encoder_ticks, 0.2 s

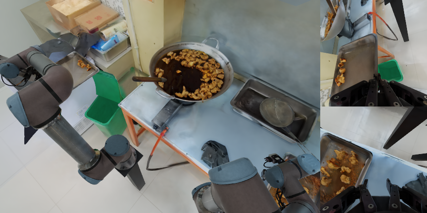R joints 57 -92 133 -131 -91 -54, 389 -401 169, 0 -1 -100, -36 93 0, 52. L joints 176 -61 75 -87 -124 9, 55 921 304, 54 -27 -80, -82 3 -57, 4. Camera -119 -67 1189, 42 34 -84, 63 -78 0
2698,997,3564,562,1018,1438,52,4054,1356,2904,1055,640,2148,4

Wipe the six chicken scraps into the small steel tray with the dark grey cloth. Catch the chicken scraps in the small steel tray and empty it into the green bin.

2698,997,3564,562,1018,1438,53,4089,1459,2932,912,673,2186,0
